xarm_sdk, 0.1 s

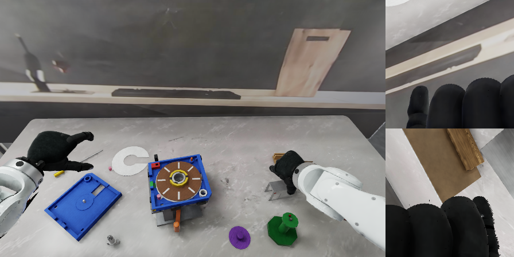R 474 -335 98, 0 -21 -98, -98 -18 4, 56, tips -15 -114 191, 1 -183 200, 2 -129 114, 45 -151 89, 21 -128 75. L 474 315 225, 38 -36 -85, 92 17 34, 69, tips -52 114 210, -45 193 197, -16 130 115, -2 131 104, 11 127 97. Camera 86 -10 711, 72 0 -70, 1 -100 1
right.set_servo_cartesian([474.0, -335.4, 97.7, 177.8, -11.7, -79.2])
right.set_gripper_position(483)
right.move_thumb(-15.1, -113.8, 191.2)
right.move_index(1.2, -183.2, 200.2)
right.move_middle(2.0, -129.4, 113.8)
right.move_ring(44.7, -150.8, 88.9)
right.move_little(21.0, -127.6, 74.9)
left.set_servo_cartesian([474.4, 315.3, 224.5, 158.0, 23.3, 91.4])
left.set_gripper_position(605)
left.move_thumb(-52.2, 114.0, 209.8)
left.move_index(-45.2, 192.8, 197.5)
left.move_middle(-16.1, 130.4, 115.4)
left.move_ring(-2.1, 131.3, 104.1)
left.move_little(11.4, 127.2, 97.5)

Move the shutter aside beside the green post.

right.set_servo_cartesian([473.6, -335.8, 95.3, 177.8, -11.7, -79.3])
right.set_gripper_position(475)
left.set_servo_cartesian([474.5, 315.4, 224.7, 158.0, 23.4, 91.4])
left.set_gripper_position(617)
left.move_thumb(-51.9, 114.1, 209.8)
left.move_index(-45.0, 192.6, 197.5)
left.move_little(11.4, 127.2, 97.4)
